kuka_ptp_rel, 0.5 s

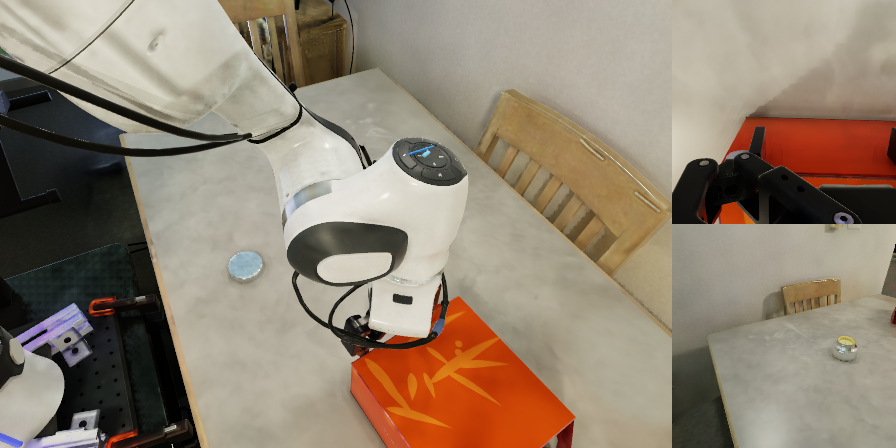R joints -25 21 6 -127 -4 147 65, 514 -172 75, -2 1 -100, 99 11 -2, 87. Camera 310 -411 673, 30 59 -75, 89 -45 0

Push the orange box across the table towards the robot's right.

PTP_REL {A1 0.19, A2 -0.01, A3 -0.14, A4 -0.01, A5 0.08, A6 0.02, A7 0.00}
GRIP(87.7)
